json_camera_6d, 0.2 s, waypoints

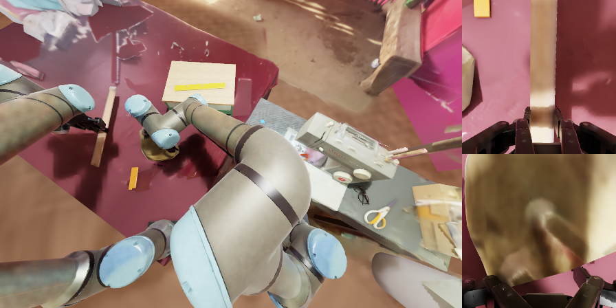R -302 -63 718, 0 30 95, -11 -95 30, 87. L -637 -116 637, -3 29 96, -100 6 -5, 34. Camera 680, 2 -30 -95
{"right": {"position": [-0.302, -0.063, 0.718], "rotation": [-0.994, 0.108, -0.029, -0.112, -0.947, 0.302], "gripper": 0.087}, "left": {"position": [-0.637, -0.116, 0.637], "rotation": [0.071, 0.954, -0.290, -0.997, 0.059, -0.050], "gripper": 0.034}}

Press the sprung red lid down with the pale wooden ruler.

{"right": {"position": [-0.301, -0.067, 0.715], "rotation": [-0.993, 0.109, -0.038, -0.116, -0.948, 0.295], "gripper": 0.087}, "left": {"position": [-0.637, -0.116, 0.637], "rotation": [0.088, 0.953, -0.290, -0.996, 0.075, -0.055], "gripper": 0.000}}
